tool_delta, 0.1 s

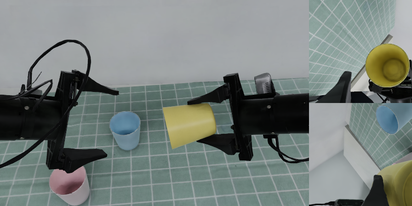R 71 365 292, -81 48 33, 22 77 -60, 62. L -95 330 265, 77 53 35, 23 -75 63, 100. Camera 575, -2 74 68, 100 3 0

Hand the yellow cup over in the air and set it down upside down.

R512511511493501483494 L517472483509506515501
